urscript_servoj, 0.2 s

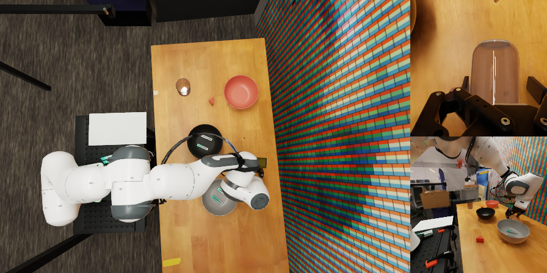R joints 8 49 -9 -87 38 128 69, 700 80 23, 0 37 -93, 100 -4 -2, 88. Camera 502 87 1246, 0 11 -99, 100 1 1
servoj([0.1467, 0.8480, -0.1648, -1.5123, 0.6628, 2.2366, 1.2022])
rq_move(1)

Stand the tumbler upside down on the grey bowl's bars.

servoj([0.3926, 0.8169, -0.3429, -1.5785, 0.4262, 2.3242, 1.4774])
